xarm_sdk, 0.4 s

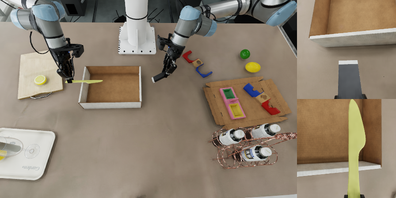R 414 -350 137, 43 0 -90, 90 -2 43, 22. L 385 145 132, 37 -28 -89, -93 -7 -36, 37. Camera 855 -9 799, -43 7 -90, 6 100 5
right.set_servo_cartesian([413.9, -350.0, 137.4, 154.2, -0.3, 88.8])
right.set_gripper_position(214)
left.set_servo_cartesian([384.7, 145.4, 132.1, -157.8, -16.5, -92.3])
left.set_gripper_position(364)

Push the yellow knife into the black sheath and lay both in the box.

right.set_servo_cartesian([427.8, -278.9, 138.1, 152.7, 0.2, 88.8])
right.set_gripper_position(0)
left.set_servo_cartesian([429.3, -2.6, 132.4, -147.5, -35.3, -110.5])
left.set_gripper_position(0)
